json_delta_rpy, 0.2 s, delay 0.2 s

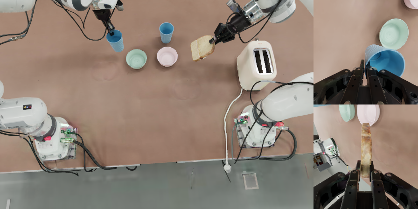R 328 -303 243, -23 70 -67, 1 -69 -72, 15. L 469 201 172, -14 -9 -99, -84 -51 17, 3. Camera -220 -9 1079, 29 -1 -96, -6 -100 -1

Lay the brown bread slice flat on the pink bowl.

{"right": {"position": {"x": 8.2, "y": 23.2, "z": -14.6}, "rotation": {"roll": 4.5, "pitch": -0.2, "yaw": 0.6}}, "left": {"position": {"x": 18.4, "y": -21.8, "z": -7.1}, "grip": 0.00}}
